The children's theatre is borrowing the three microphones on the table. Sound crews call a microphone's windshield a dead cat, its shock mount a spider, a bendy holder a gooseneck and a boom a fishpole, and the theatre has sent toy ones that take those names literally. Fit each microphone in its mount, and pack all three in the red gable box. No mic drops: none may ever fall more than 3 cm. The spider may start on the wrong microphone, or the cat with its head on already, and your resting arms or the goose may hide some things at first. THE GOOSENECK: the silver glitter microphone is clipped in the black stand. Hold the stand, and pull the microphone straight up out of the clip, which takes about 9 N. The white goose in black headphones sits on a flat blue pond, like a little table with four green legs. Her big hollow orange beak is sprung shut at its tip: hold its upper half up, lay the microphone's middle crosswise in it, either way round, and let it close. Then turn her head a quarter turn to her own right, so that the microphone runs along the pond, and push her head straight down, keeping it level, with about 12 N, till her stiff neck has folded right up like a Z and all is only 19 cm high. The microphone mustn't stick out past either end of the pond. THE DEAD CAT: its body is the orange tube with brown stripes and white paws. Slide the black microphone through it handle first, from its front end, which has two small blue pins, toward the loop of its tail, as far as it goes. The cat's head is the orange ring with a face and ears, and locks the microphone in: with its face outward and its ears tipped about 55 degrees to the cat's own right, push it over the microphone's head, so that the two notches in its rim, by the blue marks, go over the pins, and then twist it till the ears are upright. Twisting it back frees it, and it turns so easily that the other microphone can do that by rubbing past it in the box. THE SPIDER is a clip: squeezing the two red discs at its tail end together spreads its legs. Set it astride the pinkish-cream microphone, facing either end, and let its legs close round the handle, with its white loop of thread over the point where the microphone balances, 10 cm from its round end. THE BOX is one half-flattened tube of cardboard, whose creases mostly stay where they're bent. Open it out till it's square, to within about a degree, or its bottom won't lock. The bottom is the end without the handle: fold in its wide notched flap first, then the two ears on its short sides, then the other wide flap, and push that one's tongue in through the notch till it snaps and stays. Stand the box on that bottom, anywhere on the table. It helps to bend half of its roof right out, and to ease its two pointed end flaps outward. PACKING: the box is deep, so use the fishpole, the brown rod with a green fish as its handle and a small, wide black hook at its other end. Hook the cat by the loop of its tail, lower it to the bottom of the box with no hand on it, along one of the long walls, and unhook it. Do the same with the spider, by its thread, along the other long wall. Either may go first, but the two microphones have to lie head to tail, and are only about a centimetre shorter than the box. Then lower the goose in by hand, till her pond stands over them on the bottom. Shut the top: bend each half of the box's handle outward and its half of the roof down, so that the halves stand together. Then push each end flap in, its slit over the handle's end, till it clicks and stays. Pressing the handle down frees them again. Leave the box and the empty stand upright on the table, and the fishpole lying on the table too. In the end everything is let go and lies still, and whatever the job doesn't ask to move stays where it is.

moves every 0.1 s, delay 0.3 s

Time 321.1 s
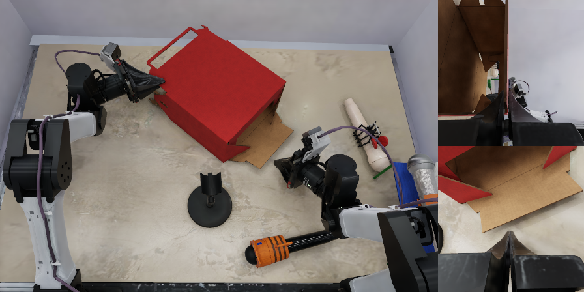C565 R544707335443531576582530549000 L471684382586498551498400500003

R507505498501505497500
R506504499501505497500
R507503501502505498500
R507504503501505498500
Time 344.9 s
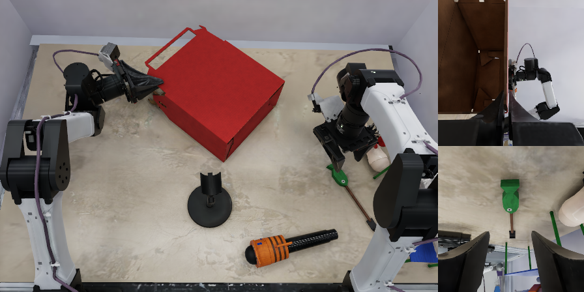C565 R587697329504599490590500543060 L471684381586499550499400500003

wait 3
R503514498
R506527496501498500500
R507530496
R508531495
R508526499503498500500
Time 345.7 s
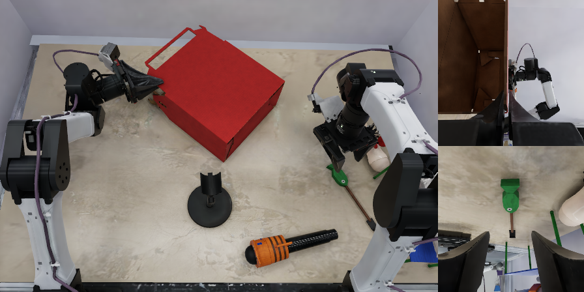C565 R587698329504599489590501543060 L471684381586499550499400500003

R507521501503498500500
R508520498
R508518498
R508516497
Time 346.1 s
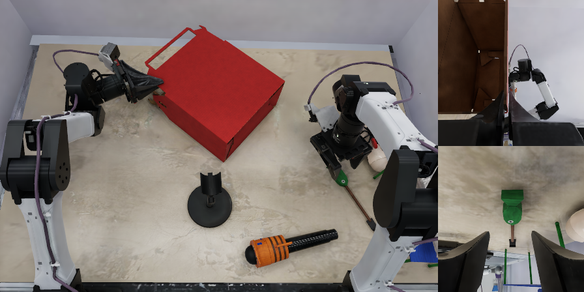C565 R587706327504599488590501544060 L471684381586499550499400500003

R508515496
R508513497
R508514496
R508514495
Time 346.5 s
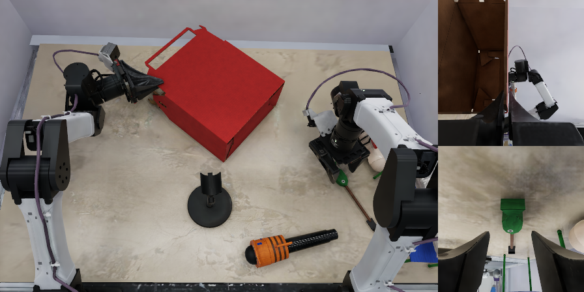C565 R588710326505599489589501545060 L471684381586499550499400500003

R507511496
R506509496
R506507497
R506506496
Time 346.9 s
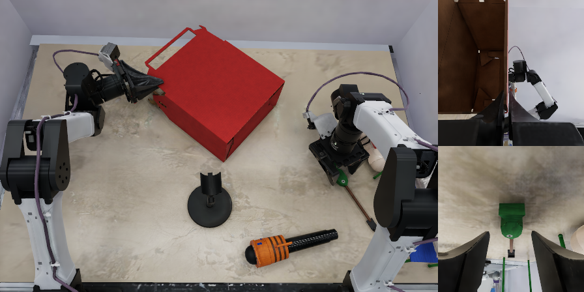C565 R588712325505599490589501545060 L471684381586499550499400500003

R503504496499501500460
R500503496499501501460
R500503496499501501461
R500503497499501501484
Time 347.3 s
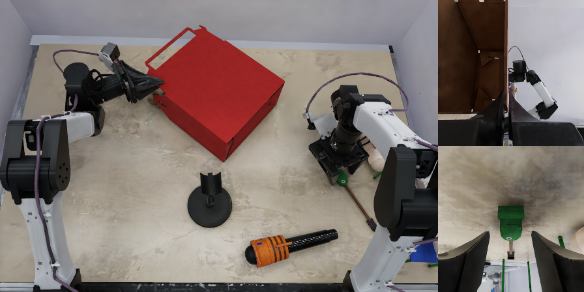C565 R588713326505599490589500545056 L471684381586499550499400500003

R501503497499501500484
R502503497499501500484
R502503497
R502503497
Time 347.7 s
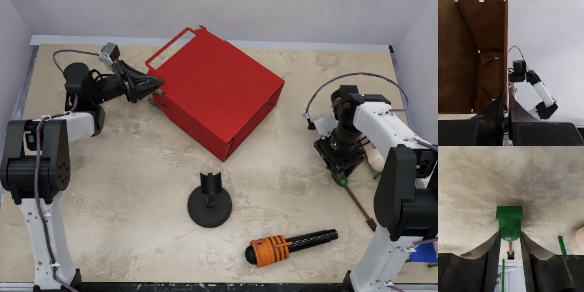C565 R588713326505599490589500545027 L471684381586499550499400500003

R502503497
R502503497
R502503497
R501503497
R500503497
R500503497
R501503497
R501503497
R501503497
R501503497
R501503497
R501503497
R501499498499501500514
R500495499499501500507
R500495499499501500506
R500494500
R500493501 L505490499506502506499
R501493502 L510480498511503512499
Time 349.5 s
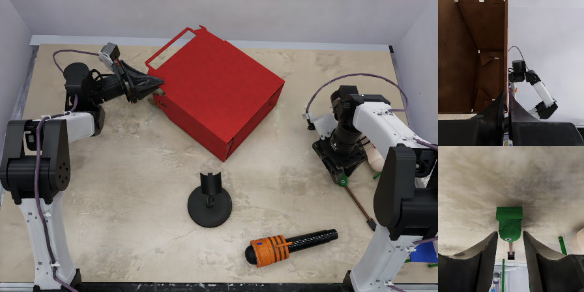C565 R589713325505599489589501545036 L471684381586499550499400500003

R501493502501501500476 L516469497516504518499
R501493502501501500476 L519460495519504521499
R500493502501500500483 L522458493520505523499
R500493503501500500484 L521465491520504523499
